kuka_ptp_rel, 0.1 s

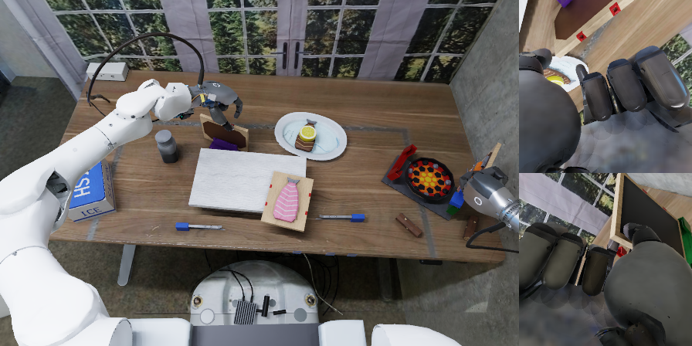R joints -149 -67 65 -100 -111 -12 -30, 423 -599 234, 80 -53 -26, -57 -82 -8, 8, tips -49 -152 232, -50 -168 231, -25 -143 134, -4 -144 128, 9 -151 122. L joints -11 47 77 -87 16 -6 -24, 644 61 185, -2 -7 -100, 97 -25 0, 34, tips -84 137 223, -81 178 223, -40 140 131, -21 144 128, -4 149 121. Camera -2 -2 986, 50 -2 -86, -1 -100 1

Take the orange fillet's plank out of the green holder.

R: PTP_REL {A1 -0.32, A2 1.45, A3 1.11, A4 -1.97, A5 1.22, A6 0.57, A7 -0.72}
R: GRIP(0.0)
L: PTP_REL {A1 -0.06, A2 0.62, A3 -0.89, A4 -3.25, A5 -2.52, A6 5.64, A7 -2.64}
L: GRIP(36.4)
